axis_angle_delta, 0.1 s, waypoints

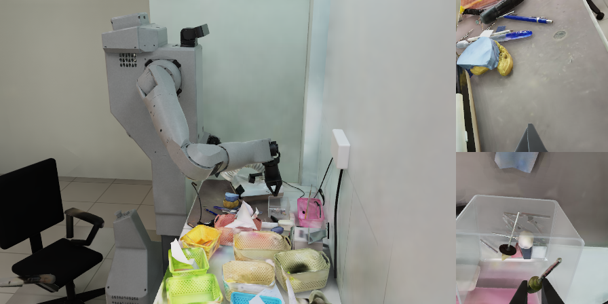R 483 -153 92, 15 8 -99, -13 99 6, 9. L 200 54 77, 13 -90 -42, -92 5 -38, 0. Camera 461 -1812 883, -10 93 -34, 99 11 0

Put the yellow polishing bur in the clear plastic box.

right position: 1.5 -0.9 0.5; rotation: -0.55 0.60 -0.59 2.6; gripper: 0.0
left position: 0.0 0.0 0.0; rotation: -0.70 -0.35 -0.62 0.2
